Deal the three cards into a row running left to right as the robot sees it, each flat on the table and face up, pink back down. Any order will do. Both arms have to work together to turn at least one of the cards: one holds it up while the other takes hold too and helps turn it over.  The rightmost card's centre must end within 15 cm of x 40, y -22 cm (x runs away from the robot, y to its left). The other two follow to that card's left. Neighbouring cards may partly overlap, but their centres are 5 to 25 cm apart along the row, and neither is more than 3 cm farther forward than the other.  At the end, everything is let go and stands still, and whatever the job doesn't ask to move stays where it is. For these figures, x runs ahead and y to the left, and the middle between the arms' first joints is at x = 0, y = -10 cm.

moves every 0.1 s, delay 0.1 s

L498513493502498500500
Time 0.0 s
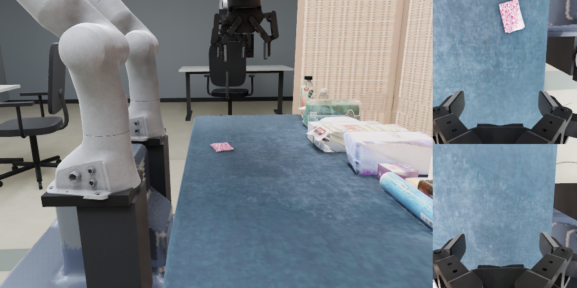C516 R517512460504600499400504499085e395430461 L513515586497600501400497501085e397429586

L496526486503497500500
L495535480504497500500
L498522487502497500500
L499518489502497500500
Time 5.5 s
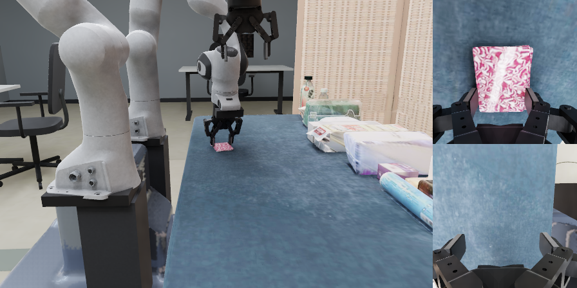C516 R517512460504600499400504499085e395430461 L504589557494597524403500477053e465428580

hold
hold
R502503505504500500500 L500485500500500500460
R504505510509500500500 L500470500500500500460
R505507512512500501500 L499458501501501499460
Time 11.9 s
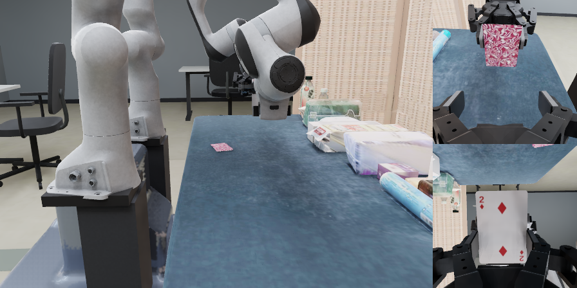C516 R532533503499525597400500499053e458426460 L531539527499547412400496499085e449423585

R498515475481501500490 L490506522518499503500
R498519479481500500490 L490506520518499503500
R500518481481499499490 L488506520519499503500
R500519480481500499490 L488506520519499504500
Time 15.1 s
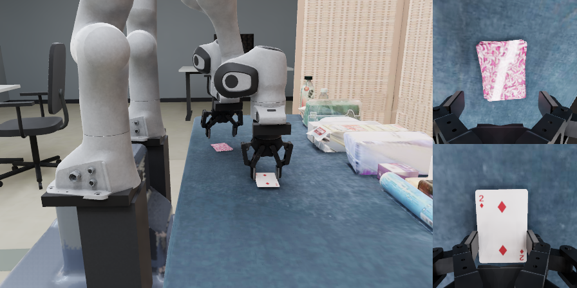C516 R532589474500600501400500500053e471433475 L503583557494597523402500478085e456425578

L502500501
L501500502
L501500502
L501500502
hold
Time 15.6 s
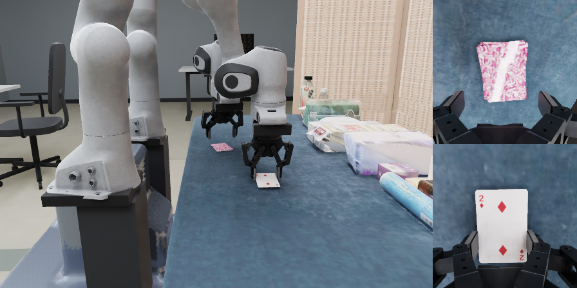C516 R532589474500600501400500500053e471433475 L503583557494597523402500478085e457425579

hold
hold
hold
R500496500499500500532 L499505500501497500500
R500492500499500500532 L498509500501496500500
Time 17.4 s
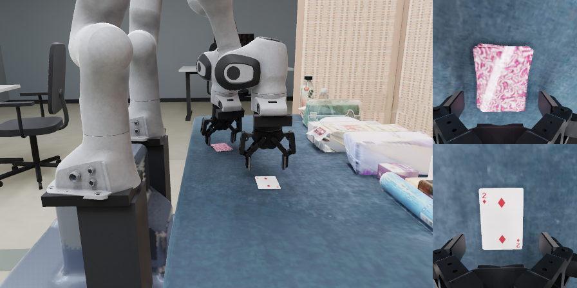C516 R532584474500600500400500499085e466430473 L502589557492597524405500469083e466429580

L499500500500500500469
L500500500500500500479
L500500500500500500488
hold
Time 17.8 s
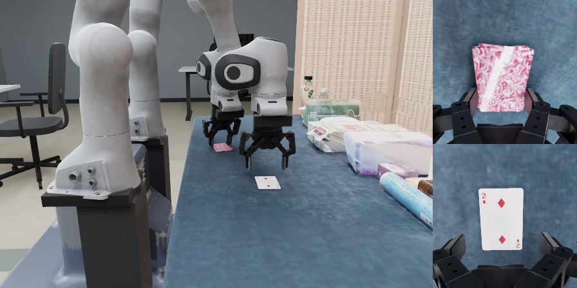C516 R532584474500600500400500499085e466430473 L502589557492597524405500468054e465428580

hold
hold
R500480501505500500500 L500476500499500500460
R500460503510500500500 L500452500499500500460
R499459503513500500500 L503444502499501499460
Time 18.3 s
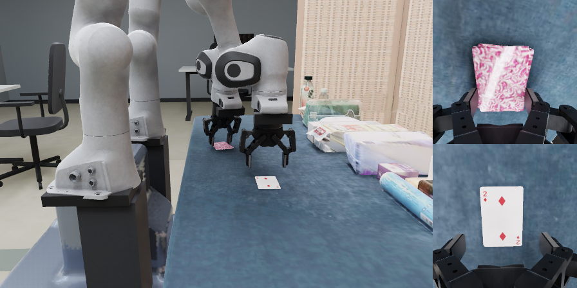C516 R533579474500600504400500499085e464428471 L503585557492597522405499468053e460427579

R497476502512500500500 L504455499498501500490e432490487
R498492504510500501500 L508467496496500502490
R500494504506499500500 L507480500497500502490
R502484504510499500500 L511476497491502500490
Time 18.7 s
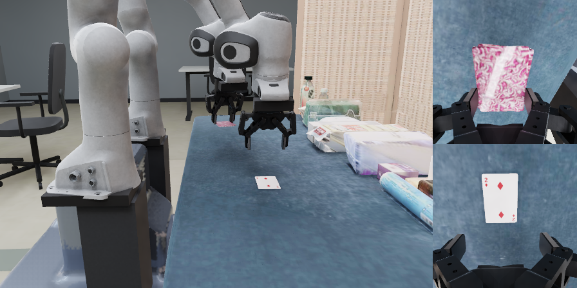C516 R532569476500598520400500500085e452424463 L506567556492598519405499469053e433422575

R499480506515500500500 L514470492484503500490
R500475507519500500500 L518467492479503499490
R501476507518500500500 L514473491480503500490
R500479510517500501500 L512484488480504500490
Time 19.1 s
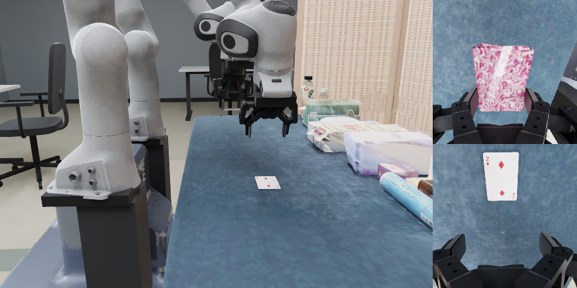C516 R532560478500592540400500500085e447423459 L512555554493600497404493474053e425422579

R501479511517500500500 L513484489481504499490
R501478511518500500500 L514484488480503498490
R501478512518500500500 L512486486480503498490
R501480513517500500500 L513488485480503498490
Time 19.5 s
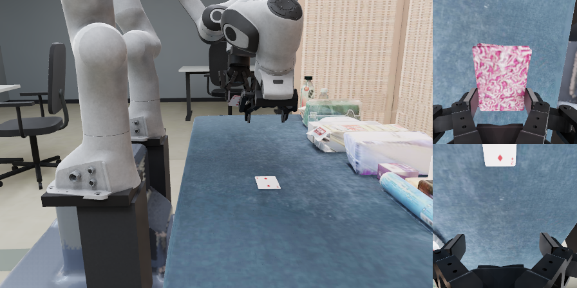C516 R532552482499580560400499500085e444422456 L517549550494596473403488480053e425422583

R502481514517500500500 L514488485481503497490
R501483515517500500500 L514489483481503497490
R502483515517501500500 L513489482480503497490
R502484517517501500500 L514491481480503496490
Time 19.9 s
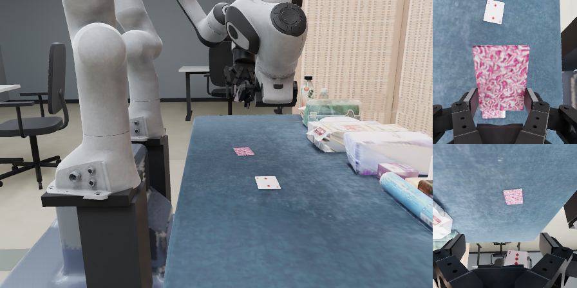C516 R532542489499560580400499499085e446423455 L523543542495583444401487489053e431421586

R502485518517500499500 L514492481480502496490
R502487518517500500500 L512493479481502496490
R502488519517501500500 L511494479481502495490
R502489520517501500500 L511495479481501495490
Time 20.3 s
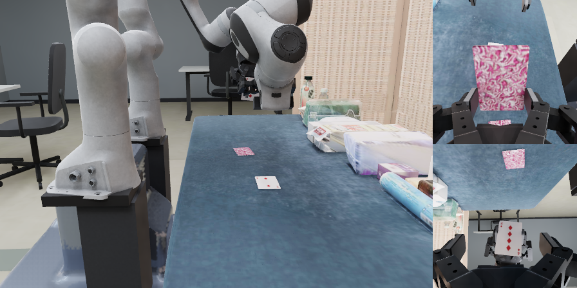C516 R532535497499538592400499499085e452424457 L528540534497564423401490495053e440422586

R502491521517501500500 L509496478481501495490
R502494521517500500500 L508496478481501495490
R503497520515500499500 L506497480483501495490
R503499513510501499500 L504499487489500497490
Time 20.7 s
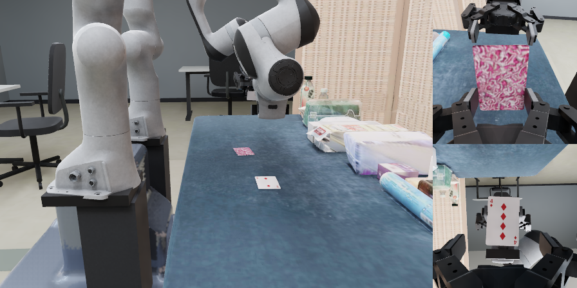C516 R531530506499514599400499499085e460426460 L531538525499540408400496499053e451423585

R503500510505501500500 L502499489493500498490
R502499509504501500500 L502497489495500498490
R501500511504501500500 L501499488496500499490
R501503509 L501501490497500499490
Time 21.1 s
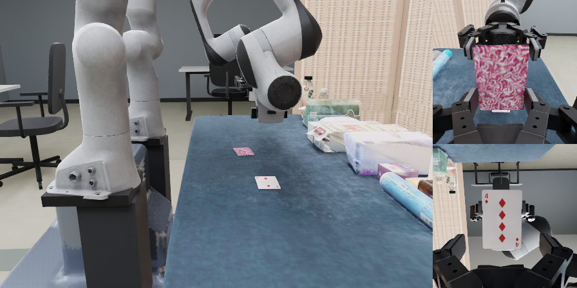C516 R532529511499505600400499499085e465428462 L532538520500530405400498499053e457425583

R502502507502501499500 L500498491497500499490
R502500507502501499500 L500499492497500499490
R501501508503501500500 L500499492497500499490
R501502508 L501500492497500499490
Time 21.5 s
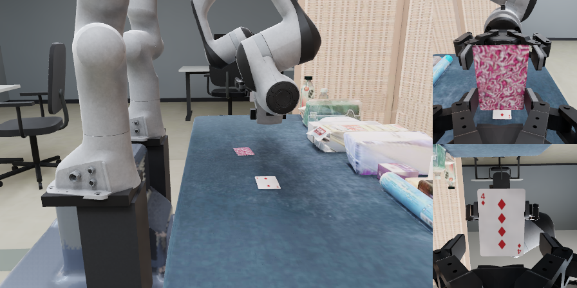C516 R532529514499502600400500499085e467429463 L532537517501527404400499499053e458426582

R502502504 L501500495
R502502501 L500500498
R502502499 L500499499
R502502500
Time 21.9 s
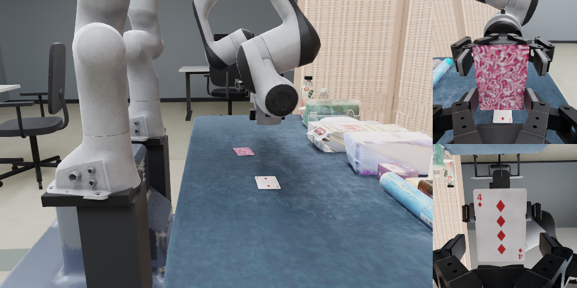C516 R532529516499500600400500499085e468430464 L532538516501525403400500499053e460426582

R502502500
hold
hold
hold
hold
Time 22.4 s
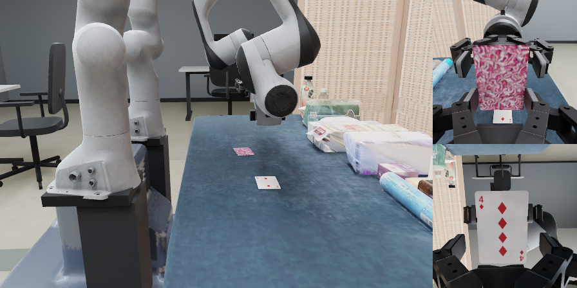C516 R532530516500500600400500500085e468430464 L532537516501525403400500499053e460426582

hold
R500500500500500500466
R500500500501500500466
R500500500501500500470
R500500500500500500479
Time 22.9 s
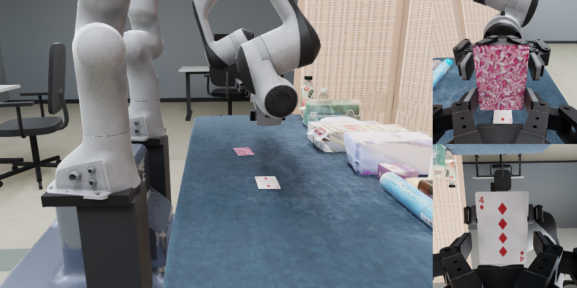C516 R532530516500500600400500500066e468430464 L532537516501525403400500499053e460426582

R500499500500499500489
hold
hold
hold
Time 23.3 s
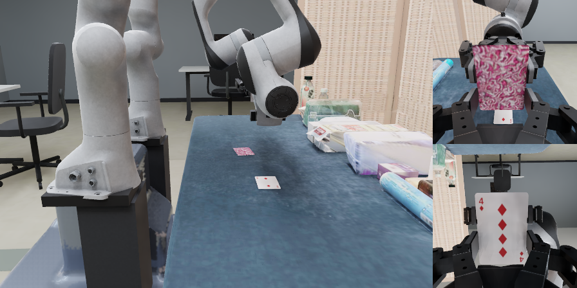C516 R532530516500500600400500500053e468430464 L532537516501524403400500499053e460426582

hold
R500501486494500500460 L499501503501501501532
R500501472489500499460 L499501507503501501532
R502505466482501499460 L500501512504500500532
R502505470482502500490 L502499514503499500524
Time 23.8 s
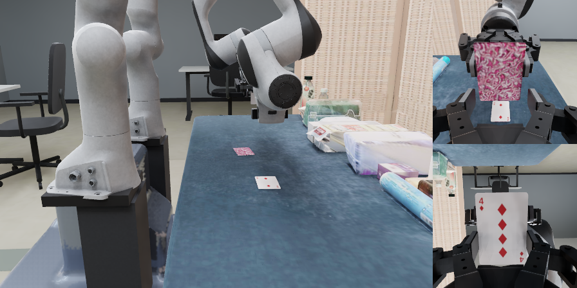C516 R533531509499511599400500499053e464428462 L532538517500527404400499500065e459426582

R497515487481499500490 L499499509502500500516
R499519490481500500490 L500500508503500500507
R500522489481501499490 L501499511503499501500
R499522491481501499490 L500499511503499501500
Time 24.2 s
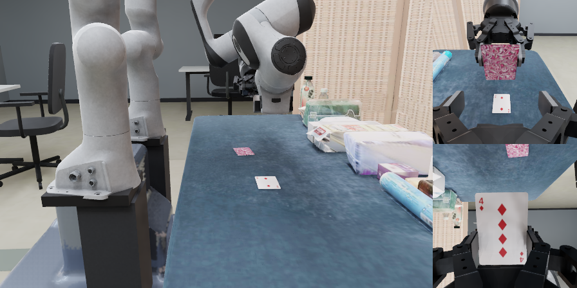C516 R533537501499538593400500499053e454424458 L531538520500531405400499499085e457425583

R498522496481500500490 L500500509503500500500
R499524498480500500490 L500501508504500500500
R499523498480501500490 L501501508505499501500
R499523499481501499490 L500500508505499501500
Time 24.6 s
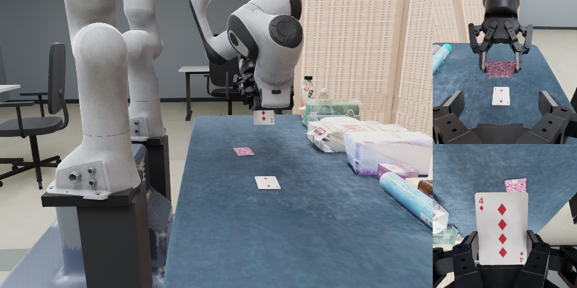C516 R532546499499562578400500499053e449423459 L531538524500536407400498499085e455424584

R499523499481501499490 L499500507504500500500
R499524499481501500490 L500501507504500500500
R500523499480500500490 L501502507504499501500
R500523499480500499490 L500501507505499501500
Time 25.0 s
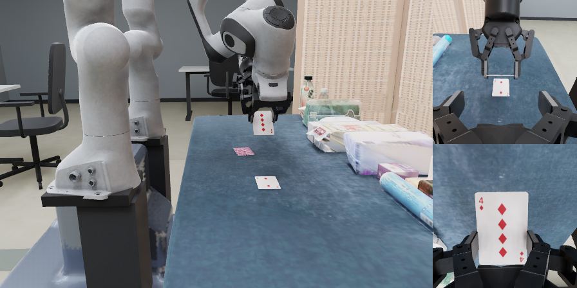C516 R532556499500581558400500499053e448423462 L531539526500542409400498499085e452424585

R500523499481501499490 L499501507505500500500
R499524498481501499490 L499501507505500500500
R500524497480501500490 L500502506504499501500
R501523498480501499490 L500502506504499501500
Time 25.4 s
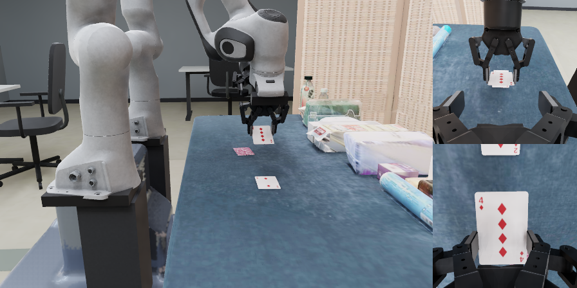C516 R532565499500594533400500499053e452424467 L531540529500548412400497498085e449423585

R501525499481501499490 L499502506504500501500
R501529498481501499490 L499502506505500501500
R501530498486500499490 L500502505504499500500
R503524499493500499490 L500501503
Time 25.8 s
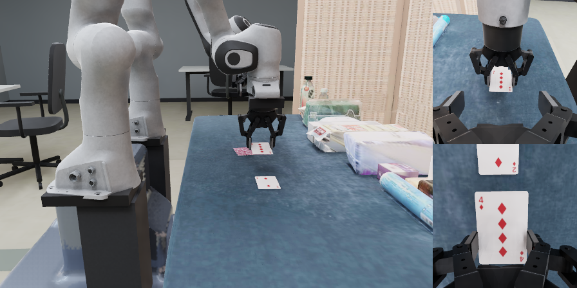C516 R531577499500600507400500499053e460427474 L531541531500553415400496498085e448423585

R503518498498501500490 L500501502501499500500
R503514498498501500490 L501500502
R502512501 L501500502501500500500
R500510501 L501500502
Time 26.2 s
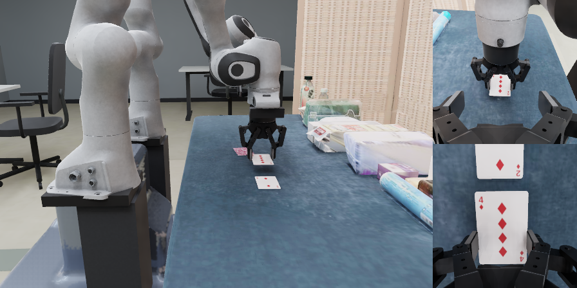C516 R532584498499600502400499499053e466431480 L530542532500555416400496497085e447422585

R501508500499501499490 L501500502501500500500
R501507499 L502499502
R501505500 L501499502
R501505500 L501500503502499500500
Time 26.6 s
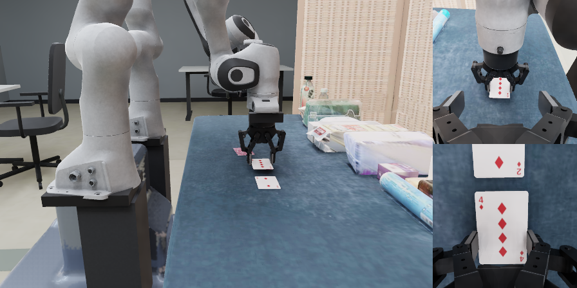C516 R532588499500600501400500499053e469433482 L530542532500555417400496498085e447422585

R501505500 L500501504503499501500
R501507500 L499501504503500500500
R501504499 L499501502
R502501500
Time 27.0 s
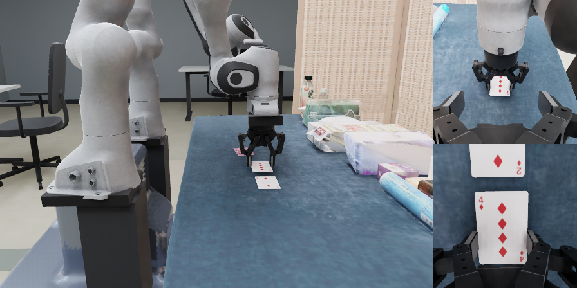C516 R532589499500600500400500499053e470434483 L530542533500558418400496497085e446422585

hold
hold
hold
R500494499500500500532 L499507507507499501500
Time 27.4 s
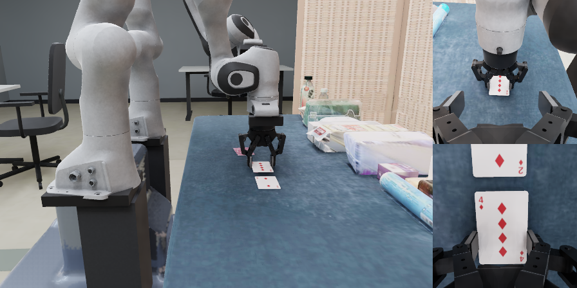C516 R532590499500600500400500499053e470434483 L530543534500558419400496497085e445422585

R500488499500500500532 L497514514514498502500
R500474499502500500532 L495515513516499502500
R499465500505500500524 L495513508513499502500
R498463499507500500515 L496513507511499502500
